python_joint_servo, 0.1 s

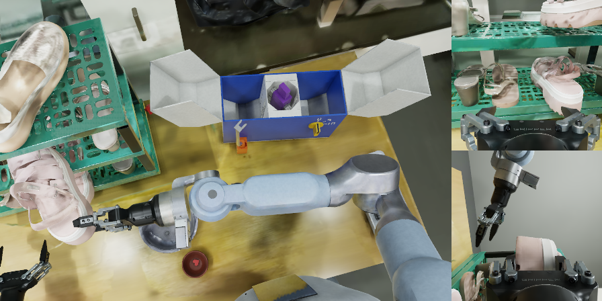R joints -13 78 -51 97 -40 6 -5, 320 361 326, 7 100 -5, 7 4 100, 56. L joints -22 22 105 -100 -75 -30 11, 344 542 176, 90 -10 -42, -11 -99 0, 103. Camera 170 71 1178, 26 -7 -96, -26 -97 0
right.servo_j([-0.230, 1.355, -0.889, 1.700, -0.690, 0.100, -0.088])
right.gripper.move(0.056)
left.servo_j([-0.379, 0.382, 1.835, -1.745, -1.317, -0.527, 0.188])
left.gripper.move(0.103)

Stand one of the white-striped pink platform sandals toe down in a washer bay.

right.servo_j([-0.203, 1.308, -0.875, 1.779, -0.607, 0.161, -0.146])
right.gripper.move(0.015)
